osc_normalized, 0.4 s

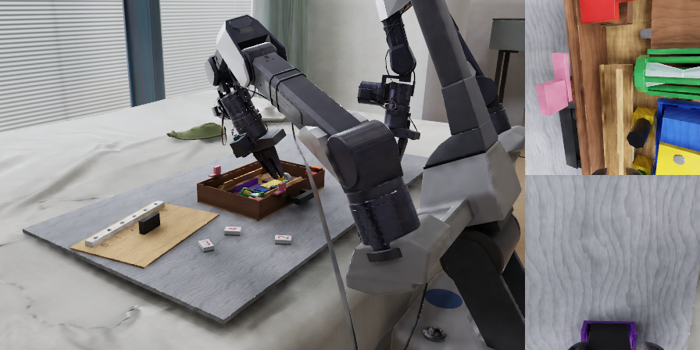R 173 -251 55, -2 25 -97, -100 2 3, 35. L 319 52 82, -41 -24 -88, 91 -4 -41, 12. Camera -256 941 436, 54 -78 -32, -82 -57 0

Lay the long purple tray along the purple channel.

[-0.012, 0.039, 0.145, 0.005, 0.005, 0.012, 0.10, 0.000, 0.000, 0.000, 0.000, 0.000, 0.000, 0.76]
